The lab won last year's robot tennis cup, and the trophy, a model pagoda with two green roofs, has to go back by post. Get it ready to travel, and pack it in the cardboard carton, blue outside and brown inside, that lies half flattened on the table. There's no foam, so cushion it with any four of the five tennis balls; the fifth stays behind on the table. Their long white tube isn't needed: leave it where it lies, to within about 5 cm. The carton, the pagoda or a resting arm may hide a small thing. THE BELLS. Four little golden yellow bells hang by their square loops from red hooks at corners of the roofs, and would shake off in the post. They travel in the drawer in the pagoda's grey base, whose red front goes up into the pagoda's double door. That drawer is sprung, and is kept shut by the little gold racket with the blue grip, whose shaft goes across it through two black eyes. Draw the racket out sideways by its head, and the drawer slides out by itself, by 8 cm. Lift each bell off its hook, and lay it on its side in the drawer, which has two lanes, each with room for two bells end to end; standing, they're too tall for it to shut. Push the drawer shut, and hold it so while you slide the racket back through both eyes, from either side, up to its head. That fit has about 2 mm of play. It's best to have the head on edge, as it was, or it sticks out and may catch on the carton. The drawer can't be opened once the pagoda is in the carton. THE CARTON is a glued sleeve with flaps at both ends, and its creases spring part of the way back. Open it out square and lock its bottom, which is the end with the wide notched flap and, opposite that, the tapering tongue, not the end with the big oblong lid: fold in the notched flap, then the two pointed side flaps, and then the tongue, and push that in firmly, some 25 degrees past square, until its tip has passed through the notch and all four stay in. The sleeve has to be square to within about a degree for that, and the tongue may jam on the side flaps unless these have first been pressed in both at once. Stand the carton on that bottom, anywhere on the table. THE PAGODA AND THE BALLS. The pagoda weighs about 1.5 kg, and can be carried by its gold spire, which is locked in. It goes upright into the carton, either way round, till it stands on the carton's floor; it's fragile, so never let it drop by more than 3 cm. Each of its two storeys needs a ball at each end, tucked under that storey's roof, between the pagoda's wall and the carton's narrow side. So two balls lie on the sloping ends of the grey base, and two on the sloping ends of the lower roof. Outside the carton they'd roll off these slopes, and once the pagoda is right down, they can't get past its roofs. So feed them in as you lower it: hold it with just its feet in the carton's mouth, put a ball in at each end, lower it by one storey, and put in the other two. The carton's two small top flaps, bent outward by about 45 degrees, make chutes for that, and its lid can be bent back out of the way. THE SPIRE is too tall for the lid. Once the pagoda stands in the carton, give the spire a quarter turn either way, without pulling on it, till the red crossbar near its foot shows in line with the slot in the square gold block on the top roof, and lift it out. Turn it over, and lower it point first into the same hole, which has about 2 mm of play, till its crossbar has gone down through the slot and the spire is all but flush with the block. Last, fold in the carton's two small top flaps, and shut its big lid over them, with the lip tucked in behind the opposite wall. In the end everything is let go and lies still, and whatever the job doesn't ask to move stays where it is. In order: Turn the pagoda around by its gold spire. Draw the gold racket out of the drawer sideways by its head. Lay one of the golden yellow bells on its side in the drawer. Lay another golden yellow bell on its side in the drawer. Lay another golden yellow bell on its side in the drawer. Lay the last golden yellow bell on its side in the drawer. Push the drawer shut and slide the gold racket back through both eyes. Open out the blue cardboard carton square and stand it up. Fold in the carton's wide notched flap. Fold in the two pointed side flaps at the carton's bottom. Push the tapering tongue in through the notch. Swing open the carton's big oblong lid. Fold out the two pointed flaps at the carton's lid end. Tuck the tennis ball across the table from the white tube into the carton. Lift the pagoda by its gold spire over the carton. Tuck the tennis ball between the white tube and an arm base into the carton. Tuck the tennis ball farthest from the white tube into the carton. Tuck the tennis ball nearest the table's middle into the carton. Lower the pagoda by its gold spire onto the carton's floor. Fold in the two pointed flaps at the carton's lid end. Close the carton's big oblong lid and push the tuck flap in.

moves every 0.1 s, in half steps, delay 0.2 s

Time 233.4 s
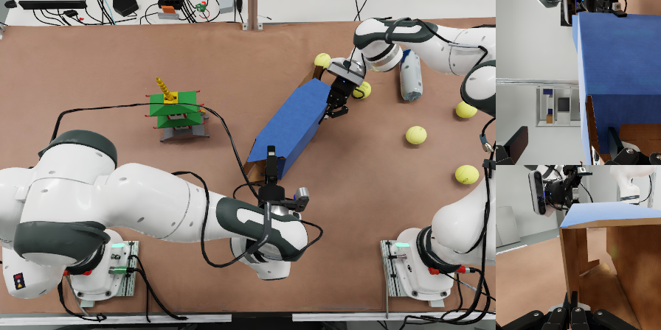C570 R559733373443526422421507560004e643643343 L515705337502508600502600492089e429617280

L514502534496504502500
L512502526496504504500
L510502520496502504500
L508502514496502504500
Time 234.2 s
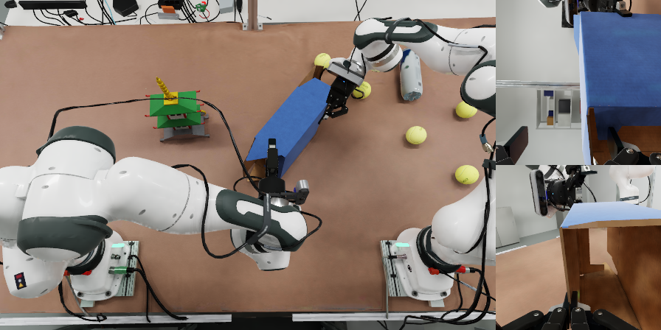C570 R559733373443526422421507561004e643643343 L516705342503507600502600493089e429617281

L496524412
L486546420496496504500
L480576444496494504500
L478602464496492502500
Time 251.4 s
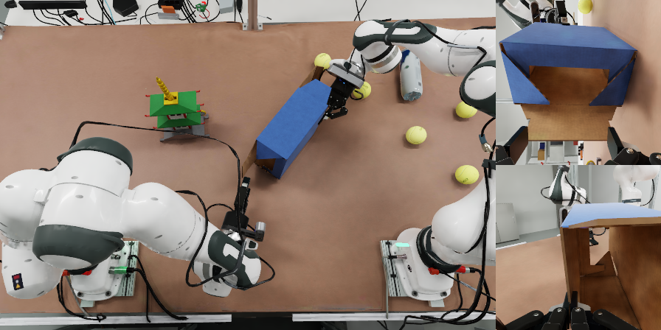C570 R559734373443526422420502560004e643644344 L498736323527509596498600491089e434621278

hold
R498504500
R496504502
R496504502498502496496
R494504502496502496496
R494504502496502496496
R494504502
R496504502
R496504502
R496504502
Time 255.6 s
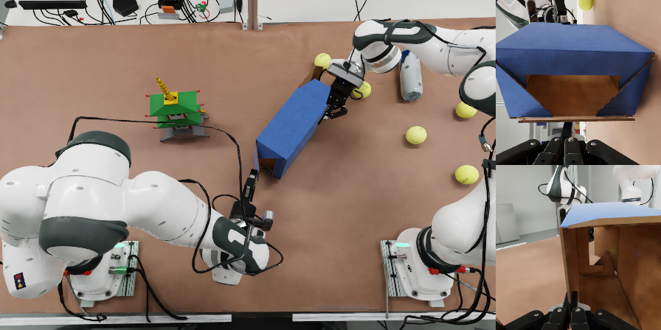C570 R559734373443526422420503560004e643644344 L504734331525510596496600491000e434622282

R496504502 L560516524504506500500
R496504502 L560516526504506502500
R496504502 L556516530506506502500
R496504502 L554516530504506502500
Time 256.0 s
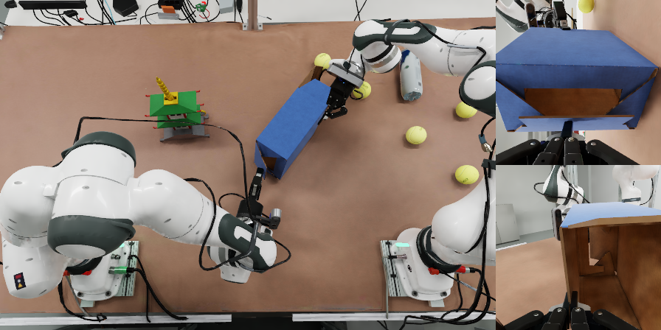C570 R559734373443526422420503560004e643644344 L509735332524510597496599490000e435624282

R496504502 L550516532504506502500
R496504502 L546516534504506502500
R496504502 L544516534504506502500
R496504502 L542516536506506502500
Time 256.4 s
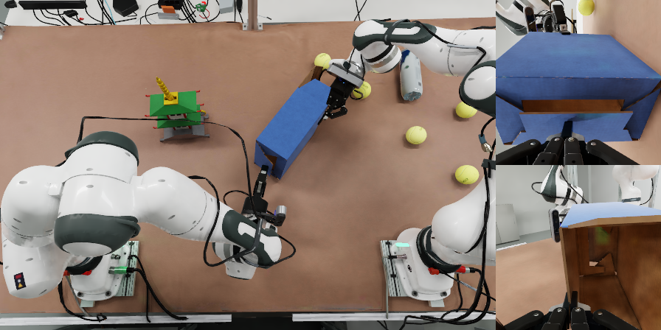C570 R559734373443526422420503560004e643645344 L513735335524510596496599490000e436625283

R496504502 L542516536506504502500
R496504502 L542516536506504502500
R496504502 L542516536504504502500
R496504502 L544516536504506502500
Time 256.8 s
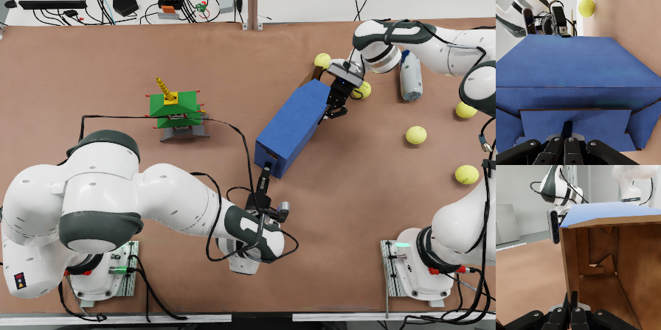C570 R559734373443526422420504560004e643645344 L515735338524510596496599491000e436626284

R496504500 L546516538504506502500
R496504498 L550516542504506500500
R496504498 L548516538506506500500
R496504496 L544516534506506500500
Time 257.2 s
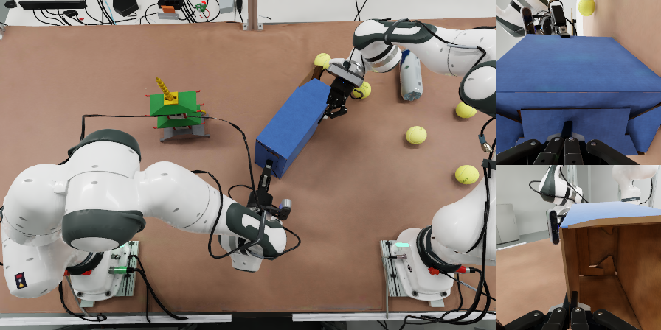C570 R559734374443526422420504560004e643645344 L516735340524510597496599490000e437627285

R494504496 L542516530506508502500
R494504496 L540514526506508502500
R494504496 L540514526506508502500
R494504494 L540514526504506502500
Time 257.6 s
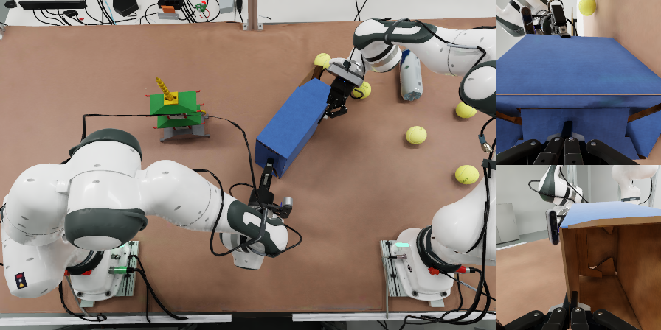C570 R559734374443526422420503560004e643645344 L517735341524510597496599490000e437627285

R494504494 L528514510504506502500
R494504494 L514514492504506502500
R494504494 L502514474504506502500
R494504494 L490514458504506500500
R494504494 L476512438506506500500
R494504494 L464506428506504500500
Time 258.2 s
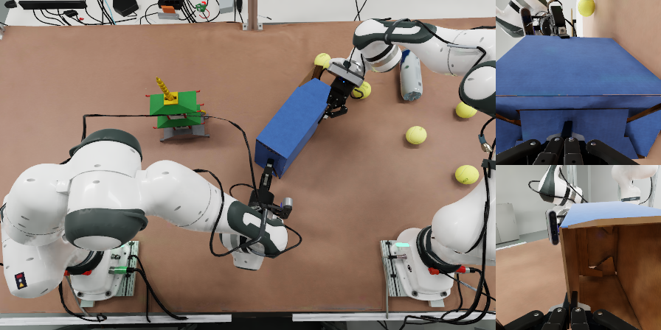C570 R559734374443526422420503560004e643645344 L517736340524511596496599490000e437627285

R494504494 L456502416506502498500
R494504494 L456498412506500496500
R494504494 L460492418506500496500
R494504494 L468490444506500496500
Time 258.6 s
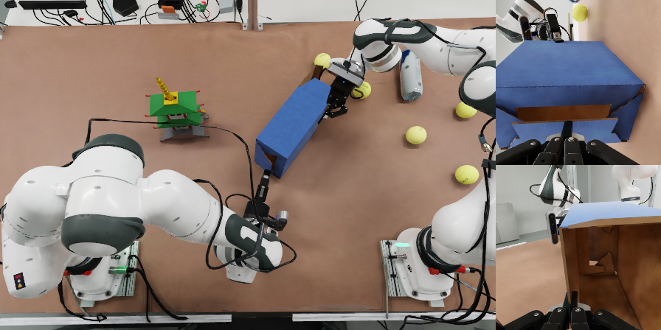C570 R559734374443526422420503560004e643645344 L514738330526511596493599490000e438627282

R494504494 L472488456506500494500
R494504494 L472488466504498494500
R494504494 L472488466504498494500
R494504494 L474488466504498496500
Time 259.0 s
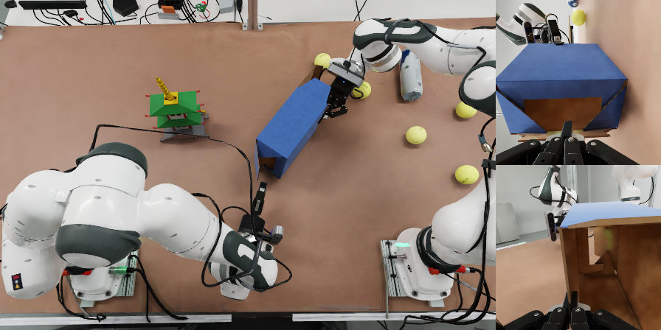C570 R559734374443526422420503560004e643645344 L511738320527511596493599491000e438627279

R494504494 L476486468506500496500
R494504494 L478486472506500494500
R494504494 L478486476506500494500
R494504494 L480486478506498494500
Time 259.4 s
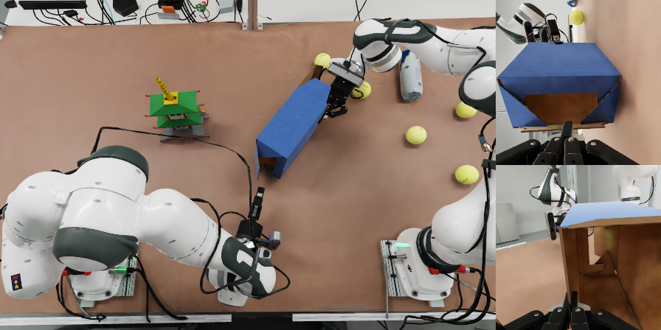C570 R559734374443526422420503560004e643645344 L509739316527511596493599490000e438627277

R494504494 L480486478504498494500
R494504494 L482486480504498494500
R494504494 L484486486504500496500
R494504494 L486486490506500496500
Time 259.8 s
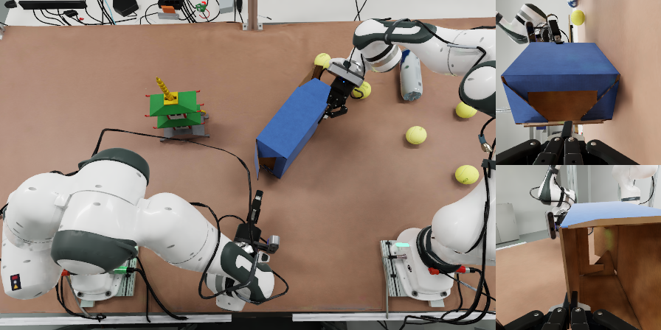C570 R559734374443526422420503560004e643645344 L508739313527511596493599490000e439627276

R494504494 L486486494506500496500
R494504494 L486486494506498494500
R494504494 L488486494506498494500
R494504494 L490488494504500496500
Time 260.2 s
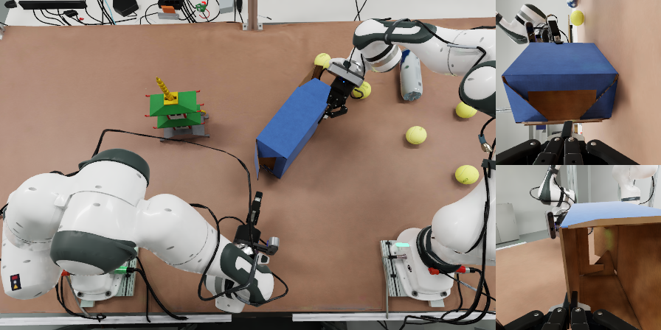C570 R559734374443526422420503560004e643645344 L507739313527511596493599491000e439627276

R494504494 L494492494
R494504494 L496496498
R494504494 L498496502
R494504494 L498496504
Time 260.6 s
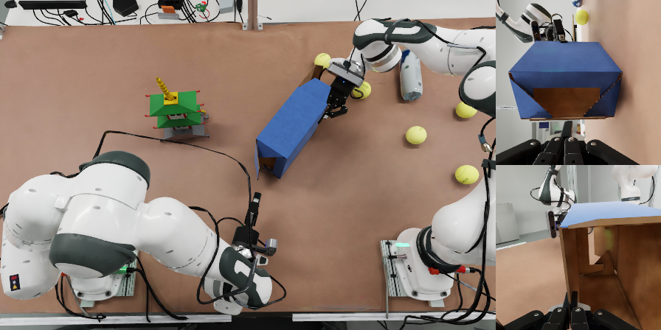C570 R559734374443526422420503560004e643645344 L506737312527508596495600493000e439627275

R494504494 L500498504
R494504494
R494504494
R494504494
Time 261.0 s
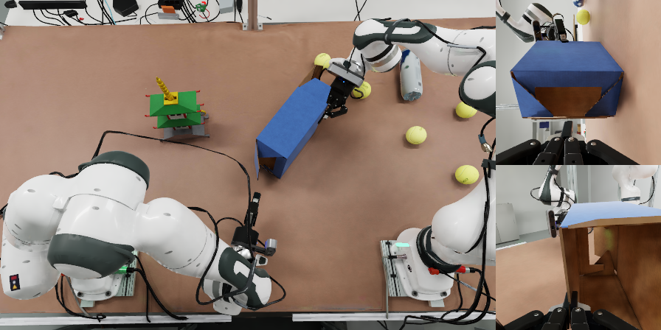C570 R559734374443526422420503560004e643645344 L506737312527508596496600493000e438626275

R494504494
R494504494
R494504494
R494504494
R494504494
R494504494
R494504494
R494504494
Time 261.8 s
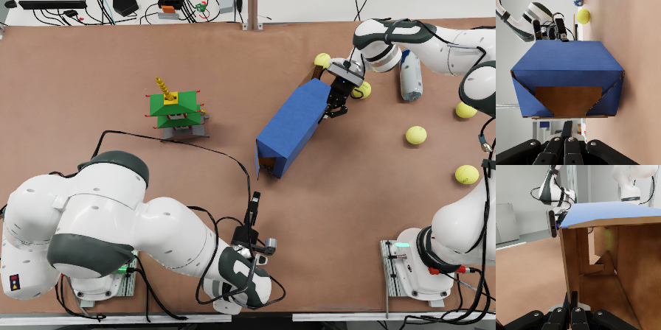C570 R559734374443526422420503560004e643645344 L505737312526508596495600493000e438626275

R494504494
R494504494 L490502520
R494504494 L480500542
R494504494 L470498560
R494504494 L466494570
R494504494 L476490568500504498500
R494504494 L490488562502506498500
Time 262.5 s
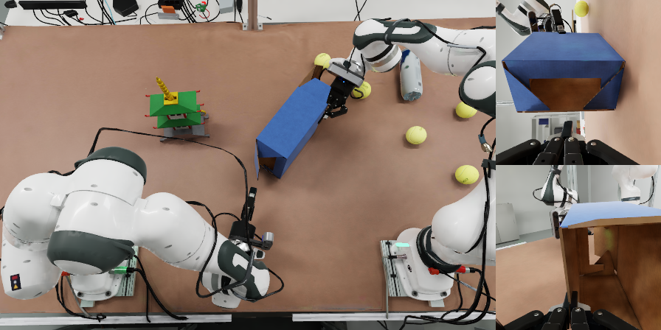C570 R559734374443526422420503560004e643645344 L502738318524509597495600492000e437625277

R494504494 L514490548502508498500
R494504494 L536492536502508498500
R494504494 L552494524502510498500
R494504494 L562496520502510498500
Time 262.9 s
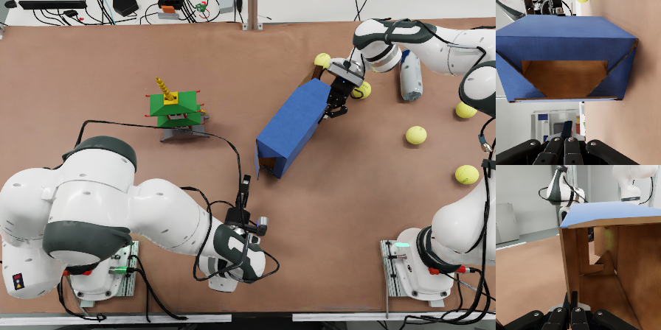C570 R559734374443526422420504560004e643645344 L498737328522509597495600492000e435623280

R494504494 L570496516502508498500
R494504494 L574500516502508500500
R494504494 L572502516502506502500
R494504494 L570508518504506504500
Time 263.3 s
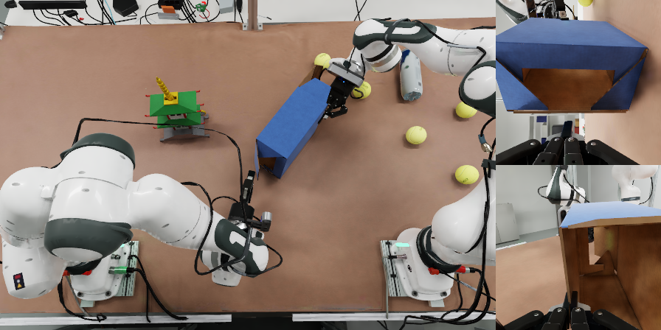C570 R559734374443526422420504560004e643645344 L502736330523509597497600491000e435623281

R494504494 L568510522504506504500
R494504494 L570512524506506504500
R494504494 L568516526506506504500
R494504494 L566516528506506504500
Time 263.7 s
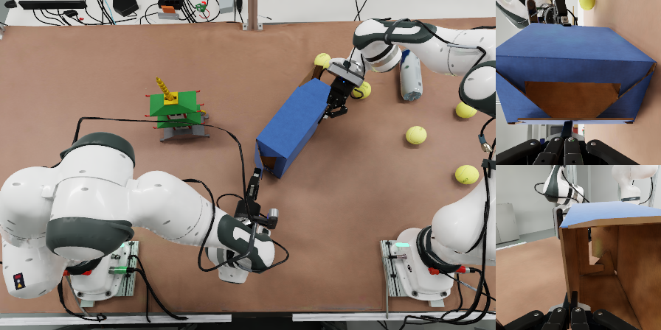C570 R559734374443526422420504560004e643645344 L507735332523510597498600490000e435623282

R494504494 L562518528504506504500
R494504494 L560516530504506506500
R494504494 L556516532504506506500
R494504494 L554516534506506504500
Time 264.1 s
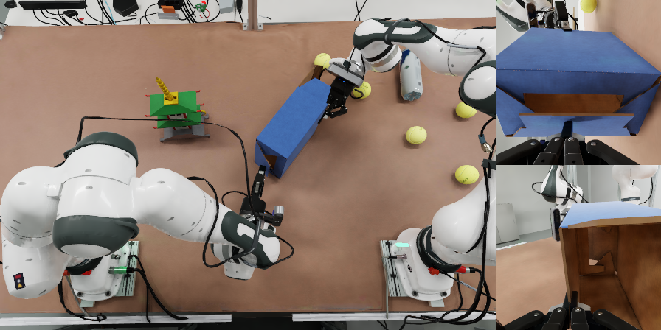C570 R559734374443526422420504560004e643645344 L511735335523510597498600490000e436625283

R494504494 L552516536506506504500
R494504494 L552516536506506504500
R494504494 L552518536506504504500
R494504494 L550518536506504504500
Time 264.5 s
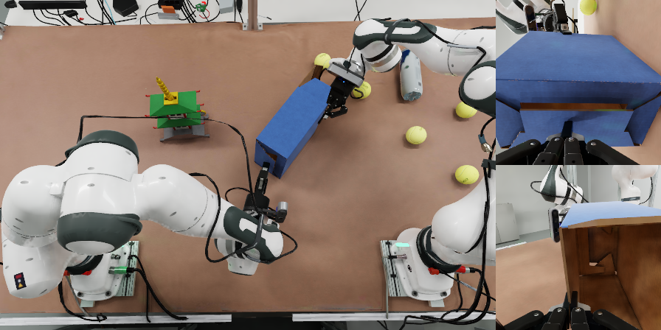C570 R559734374443526422420504560004e643645344 L514735337524510597498599490000e436626284

R494504494 L550518534506504506500
R494504494 L548518534506506506500
R494504494 L550518534506506504500
R494504494 L552518538506506504500
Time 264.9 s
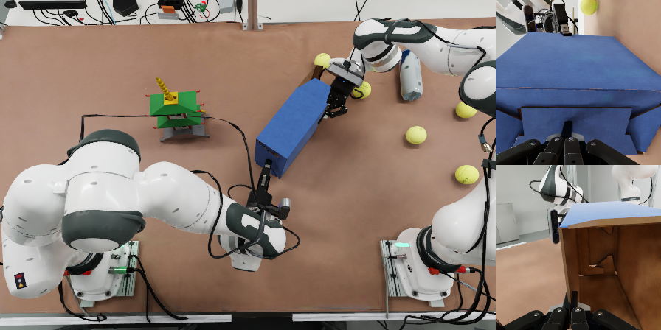C570 R559734374443526422420504560004e643645344 L516735340524510597498599490000e437627285

R494504494 L556518542504506504500
R494504494 L556518542504506504500
R494504494 L554518538504506504500
R494504494 L552518534506506504500
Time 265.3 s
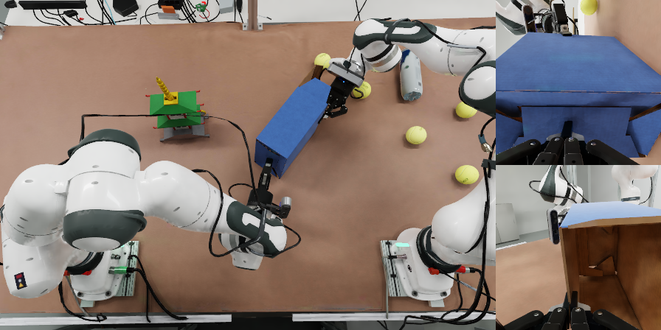C570 R559734374443526422420504560004e643645344 L516735341523510597498600490000e437627285

R494504494 L548516526506506504500
R494504494 L544516520506506504500
R494504494 L542516520506506504500
R494504494 L542516520506506504500
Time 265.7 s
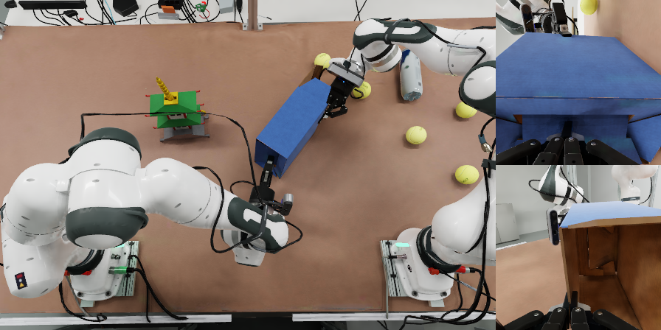C570 R559734374443526422420504560004e643645344 L518735343523510597498599490000e437628286

R494504494 L538516518506504504500
R494504494 L526514514
R494504494 L516508508
R494504494 L506500500
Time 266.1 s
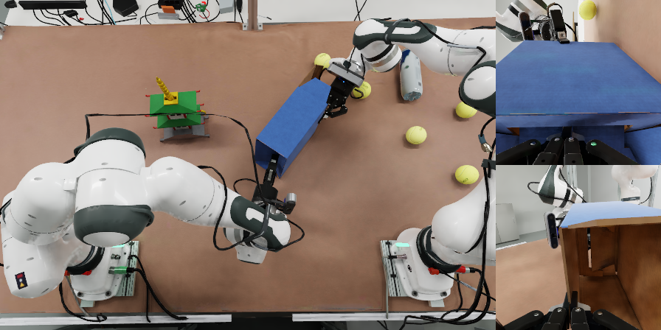C570 R559734374443526422420504560004e643645344 L522736345526509596496600492000e439630287

R494504494 L502496494
R494504494 L500492490
R494504494 L500492490
R494504494 L500492490
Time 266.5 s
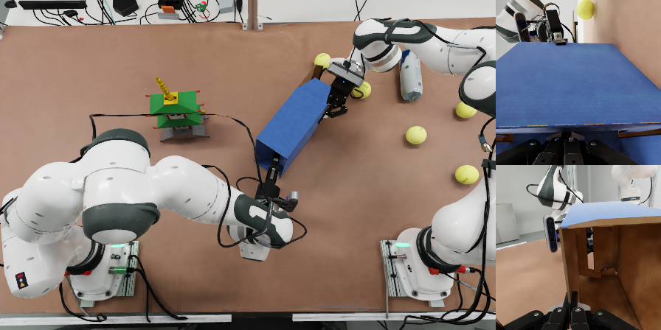C570 R559734374443526422420504560004e643645344 L523738347525509596495600492000e440632288

R494504494 L500492490
R494504494 L500492490
R494504494 L500492492
R494504494 L498494494
R494504494 L496494496
R494504494 L496494498
R494504494 L496494500
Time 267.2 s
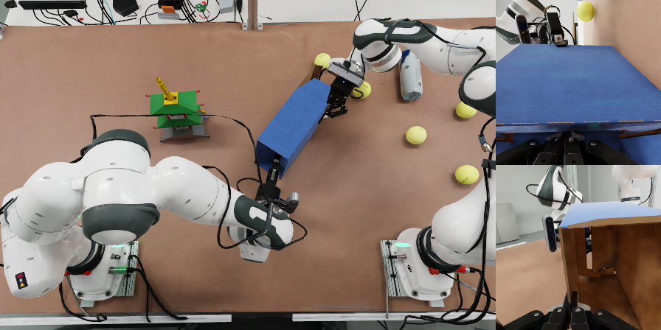C570 R559734374443526422420504560004e643645344 L524738346526509596495600492000e440632288

R494504494 L490494490
R494504494 L484494482
R494504494 L478496474
R494504494 L474498470
R494504496 L468500464
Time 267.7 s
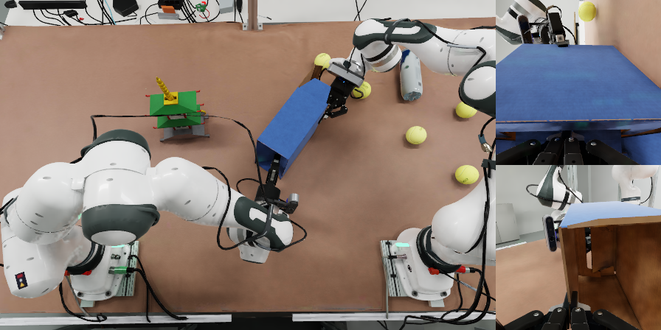C570 R559734374443526422420504560004e643645344 L523737345526507596495600494000e440632288

R494504496 L462500460
R494504496 L454500452494498498500
R492504498 L446500446492498496500
R492504498 L438500434492496496500
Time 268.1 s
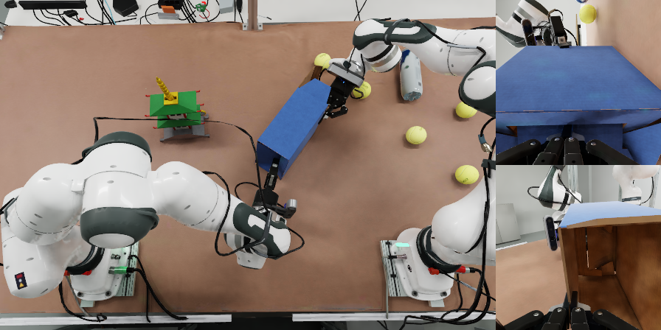C570 R559734374443526422420504559004e643645344 L522737341527506596494600496000e440632286

R492504498 L432498424492494496500
R494504498 L428498420494494496500
R494504498 L428498424494492496500
R494504498 L432500434494492498500
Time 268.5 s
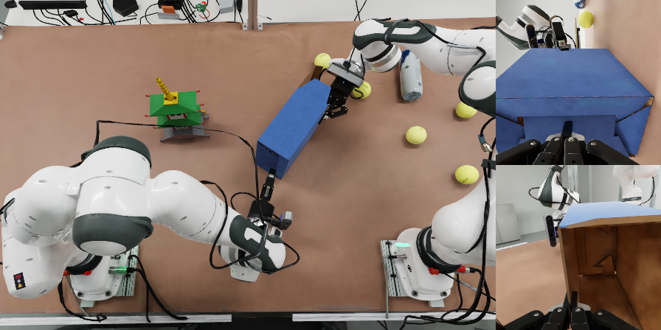C570 R559734373443526422420504559004e643645344 L518737330529506596494600495000e440630283

R494504498 L442500460494492498500
R494504498 L446500472494492498500
R494504498 L446500480494490496500
R494504498 L446500480494490496500
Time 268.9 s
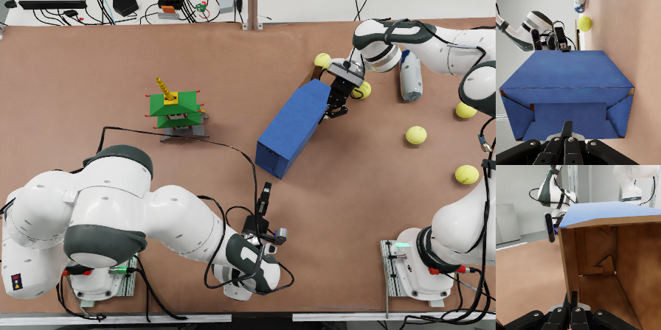C570 R559734373443526422420504559004e643645344 L515737319529506595494600495000e440629279

R492504498 L450500478494492496500
R494504498 L452500480494492498500
R494504498 L452500482494492498500
R494504498 L452498486494492498500
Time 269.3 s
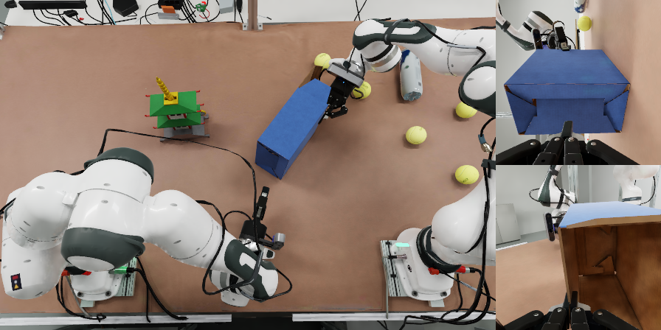C570 R559734373443526422420504559004e643645344 L513737316529506595494600495000e440629277

R492504498 L452498488494492496500
R494504498 L454498488494490496500
R494504498 L456498494494490496500
R492504498 L458498498494492498500
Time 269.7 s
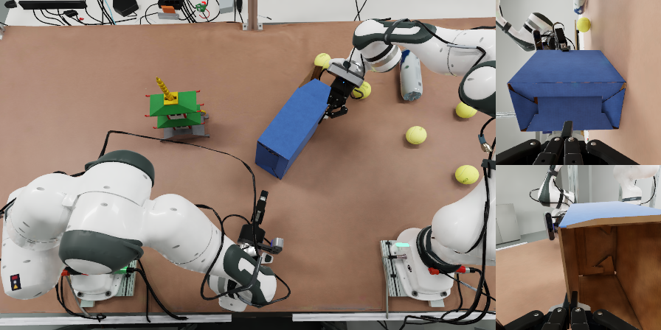C570 R559734373443526422420504559004e643645344 L512737313529506595494600495000e440629276

R494504498 L460498502494492498500
R494504498 L460498504494492498500
R494504498 L460498504494492498500
R494504498 L462498504494492498500
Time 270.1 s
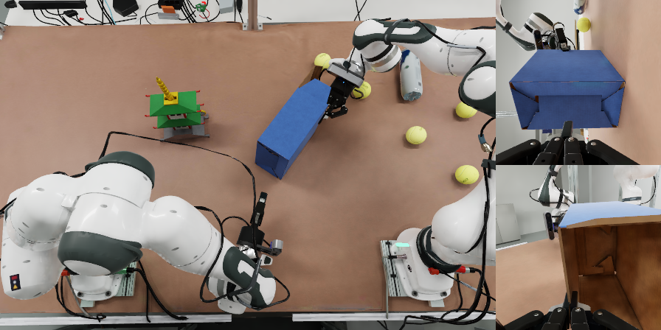C570 R559734373443526422420504559004e643645344 L511737312529506595494600495000e440629276

R494504498 L468498504496494498500
R492504498 L480500502
R494504498 L490502500
R494504498 L498504500
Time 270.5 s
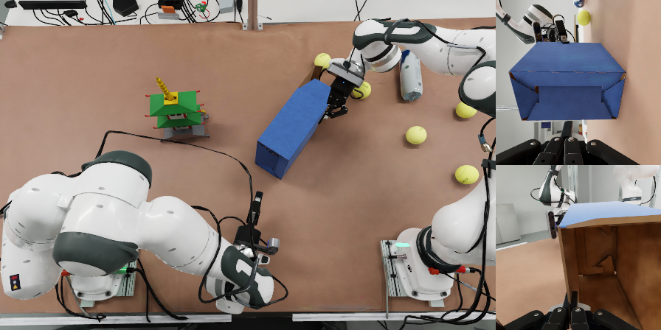C570 R559734373443526422420504559004e643645344 L507737312526507596495600494000e439627275

R494504498 L502506500
R494504498 L504506500
R492504498 L504504502
R494504498 L504504502
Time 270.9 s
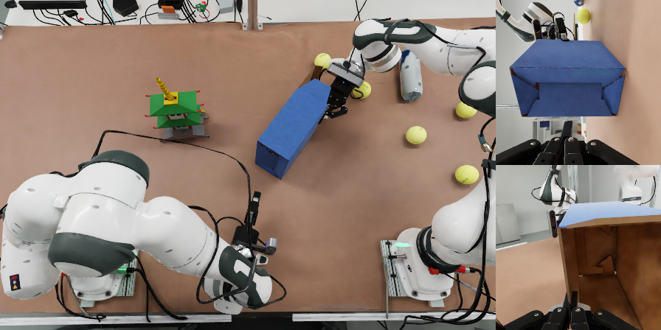C570 R559734373443526422420504559004e643645344 L506737312526508596496600493000e438626275

R494504498 L504502502
R494504498 L504502502
R492504498 L504502502
R494504498 L504502502
R494504498 L504502502
R492504498 L504502500
R494504498 L504502500
R494504498 L504502498
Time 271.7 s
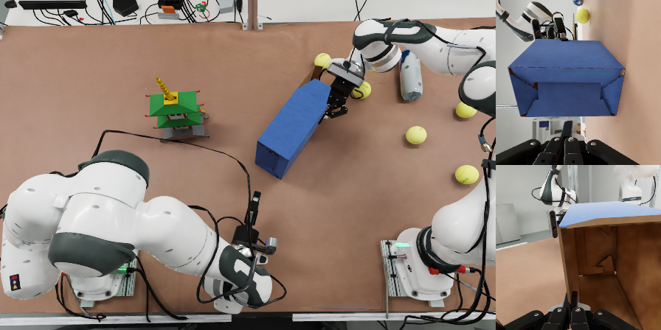C570 R559734373443526422420504559004e643645344 L506737312526508596495600493000e438626275

R494504498 L504502498
R494504498
R494504498
R494504498
R494504498
R492474498498502498496
R492446498
R492418500506496490496
R496394500512492482496
